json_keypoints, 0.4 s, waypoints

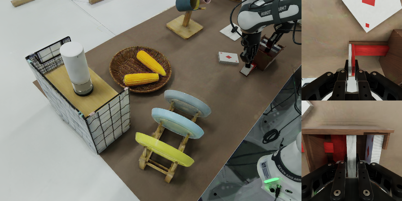R 341 -61 69, -4 2 -100, -3 -100 -2, 18. L 357 109 64, -39 0 -92, -2 -100 1, 14. Camera 246 960 732, 35 -45 -82, -72 -69 7
{"right": {"points": [345.0, -63.0, 189.3, 341.3, -42.0, 69.7, 340.0, -79.8, 69.1]}, "left": {"points": [404.7, 109.2, 174.3, 357.0, 91.6, 64.3, 357.8, 125.9, 63.8]}}

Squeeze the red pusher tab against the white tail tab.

{"right": {"points": [347.0, -66.0, 185.1, 348.1, -54.6, 65.2, 347.6, -74.7, 65.0]}, "left": {"points": [404.0, 108.2, 169.5, 354.8, 98.8, 60.0, 355.1, 118.8, 60.0]}}
